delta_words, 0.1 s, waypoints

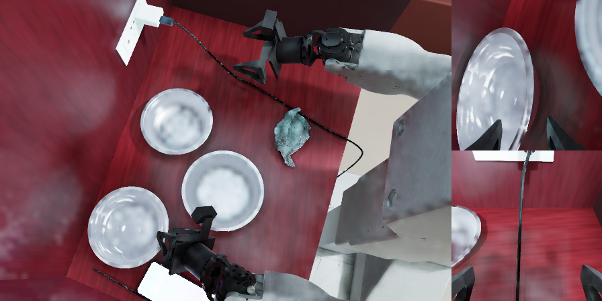R 40 702 478, -89 37 24, 26 0 96, 89. L -125 784 68, -68 53 51, 69 70 18, 39. Camera 835, 0 95 32, 100 0 0

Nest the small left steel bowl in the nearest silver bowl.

R down 1 tipaway 0 L left 2 down 6 away 6 tipaway 1 cw 2 tipright 3 open 1
